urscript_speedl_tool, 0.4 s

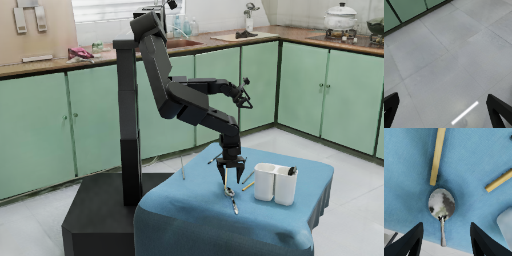R 152 800 1585, 5 98 -18, 99 -3 13, 51. L 304 696 2300, 82 56 10, 2 15 -99, 99. Base. Camera 856, 0 34 94, 100 0 0

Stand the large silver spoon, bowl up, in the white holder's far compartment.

speedl(in_tool([0.011, -0.017, 0.058, 0.04, 0.02, -0.02]), a=5) # right
rq_move(119) # right
speedl(in_tool([0.000, 0.000, 0.000, 0.00, 0.00, 0.00]), a=5) # left
rq_move(3) # left
set_base([0.000, 0.000, 0.000])
